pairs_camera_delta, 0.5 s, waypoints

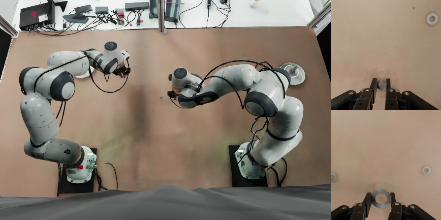R 84 -81 1350, 3 31 95, 100 -2 -2, 36. L -303 -245 1430, -1 31 95, 100 -4 2, 18. Camera 1309, -1 -33 -95

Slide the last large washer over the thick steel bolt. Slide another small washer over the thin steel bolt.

R: position x=+183 y=-44 z=-6 rotation rx=-1.2 ry=-1.4 rz=+0.0 grip=-36 | L: position x=-71 y=-23 z=-26 rotation rx=-1.0 ry=+1.0 rz=+0.9 grip=-18
